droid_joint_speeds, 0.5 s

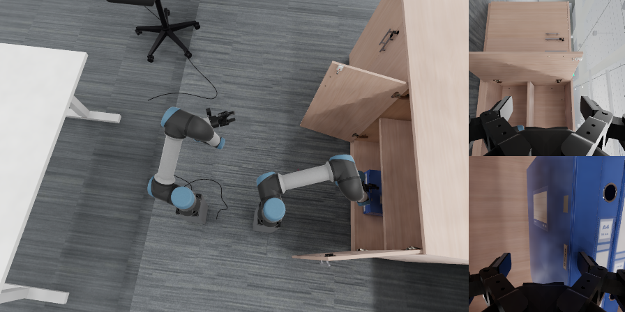R joints -252 -15 73 -37 107 -84, 307 -989 221, 0 -94 -35, -1 35 -94, 85. L joints -196 -42 117 -255 -139 -90, 543 39 638, 43 -90 0, 0 0 100, 85. Camera -249 -66 2183, 33 4 -94, 13 -99 0

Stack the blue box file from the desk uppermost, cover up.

[0.01, -0.03, 0.06, -0.03, 0.01, 0.00, 0.00, 0.00, 0.00, 0.00, 0.00, 0.00, 0.00, 0.00]
